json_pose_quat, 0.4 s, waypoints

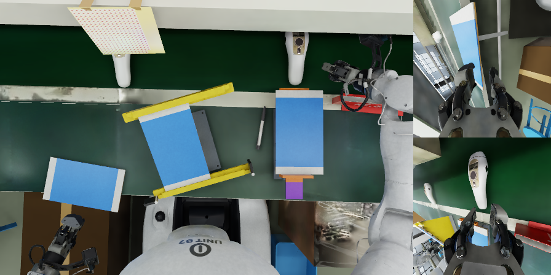R 525 -358 115, 48 45 -76, -7 -84 -54, 32. L 55 406 32, 72 -24 -65, -63 16 -76, 30. Camera 298 -12 962, 3 1 -100, 0 -100 -1
{"right": {"position": [0.525, -0.358, 0.115], "rotation": [0.264, -0.932, 0.100, -0.229], "gripper": 0.032}, "left": {"position": [0.055, 0.406, 0.032], "rotation": [0.236, -0.549, 0.724, -0.344], "gripper": 0.030}}

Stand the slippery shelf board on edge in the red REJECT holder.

{"right": {"position": [0.404, -0.401, 0.116], "rotation": [0.462, -0.819, 0.205, -0.272], "gripper": 0.030}}
